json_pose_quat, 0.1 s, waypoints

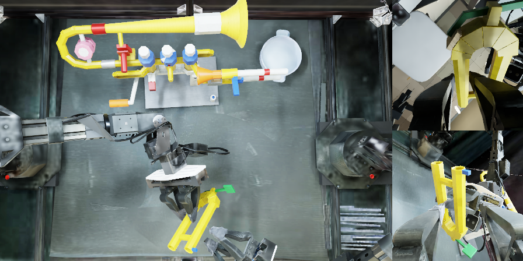R -166 -47 279, 46 87 -18, 63 -18 75, 45. L -138 2 225, -91 -35 -24, 11 -74 66, 18. Camera 1 -5 857, 8 -2 -100, 0 -100 2
{"right": {"position": [-0.166, -0.047, 0.279], "rotation": [0.069, -0.428, -0.637, -0.638], "gripper": 0.045}, "left": {"position": [-0.138, 0.002, 0.225], "rotation": [0.328, 0.771, -0.150, -0.524], "gripper": 0.018}}

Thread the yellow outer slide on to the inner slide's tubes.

{"right": {"position": [-0.157, -0.034, 0.272], "rotation": [0.053, -0.429, -0.640, -0.635], "gripper": 0.044}, "left": {"position": [-0.138, 0.002, 0.226], "rotation": [0.327, 0.773, -0.150, -0.523], "gripper": 0.000}}
